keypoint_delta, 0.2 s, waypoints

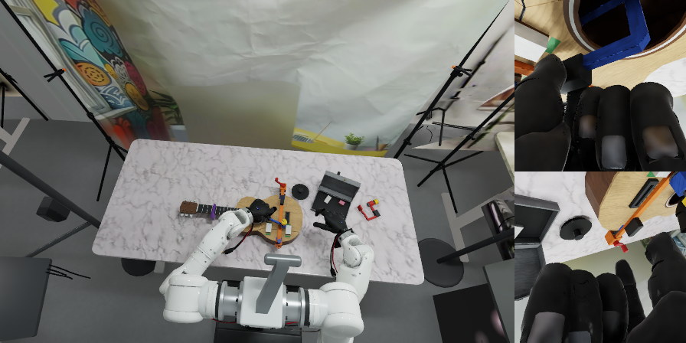R 274 1227 455, -89 39 22, -24 -2 -97, 29, tips 17 -135 208, 30 -158 195, 12 -122 113, 25 -126 115, 25 -115 98. L 58 1307 495, 46 85 -26, 45 3 89, 15, tips -8 154 187, 1 166 190, -9 130 109, -4 126 98, 9 126 85. Camera 1416, 0 87 50, 100 0 0

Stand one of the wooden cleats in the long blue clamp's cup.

R500500500501500504499500496t501500500i500501499 L513498500489500480501501509t500500500i500500500r500500500
